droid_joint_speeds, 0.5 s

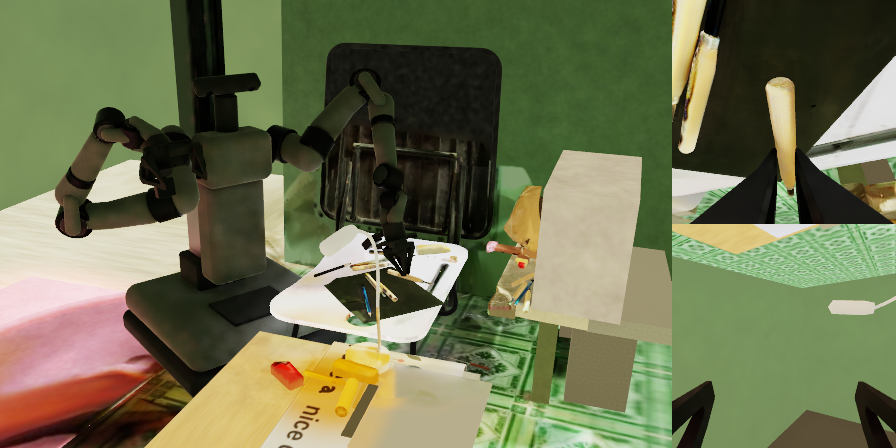R joints 39 65 127 -142 3 -66 -63, 324 -264 382, 93 0 -38, 2 100 5, 89. L joints 6 133 0 -147 -43 -12 -28, 401 300 48, 34 7 -94, -18 98 1, 11. Torso joints 40. Base. Camera 1600 -838 781, -75 57 -34, 61 80 0

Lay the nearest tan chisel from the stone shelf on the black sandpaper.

[0.00, 0.00, 0.00, 0.00, 0.00, 0.00, 0.00, 0.01, 0.10, -0.14, 0.02, 0.00, -0.10, 0.03, -0.07, 1.00, 0.000, 0.000, 0.000, 0.000]
